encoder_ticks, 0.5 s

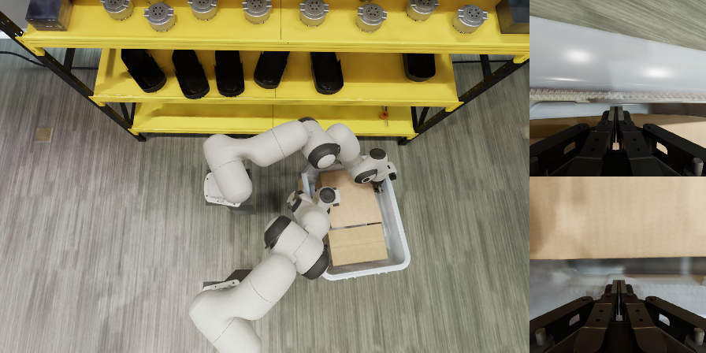R joints 46 66 1 -98 -6 170 1, 414 206 201, 7 7 -100, 12 -99 -6, 1. L joints 24 80 -24 -76 -2 165 -34, 729 263 218, 30 -32 -90, 14 -91 38, 1. Camera 125 4 1648, 0 23 -97, 100 -2 0
2574,2801,2057,931,1984,3979,2054,1,2316,2964,1773,1186,2031,3930,1666,1

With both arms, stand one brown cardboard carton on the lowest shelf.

2567,2836,2060,979,1978,3974,2041,0,2292,3001,1788,1279,2036,3805,1663,0
